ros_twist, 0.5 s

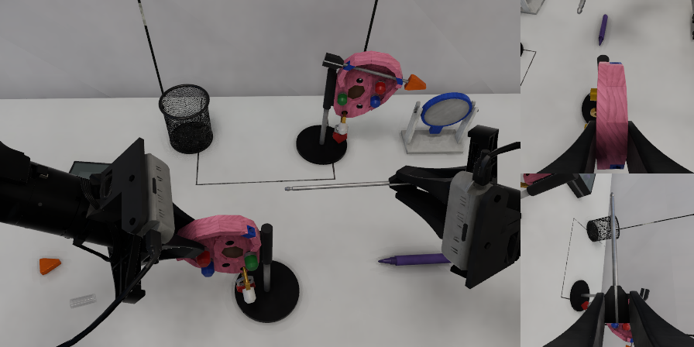R 289 -159 235, 65 67 -35, 40 9 91, 19. L 249 82 198, 12 -73 -68, -99 -17 0, 21. Camera 2 0 623, 62 0 -78, -1 -100 -1

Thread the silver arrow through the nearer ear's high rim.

right_twist: {linear: {x: -0.014, y: 0.024, z: -0.006}, angular: {x: -0.15, y: -0.21, z: 0.28}}
right_gripper: {position: 0.000}
left_twist: {linear: {x: 0.000, y: 0.000, z: 0.000}, angular: {x: 0.00, y: 0.00, z: 0.00}}
left_gripper: {position: 0.016}
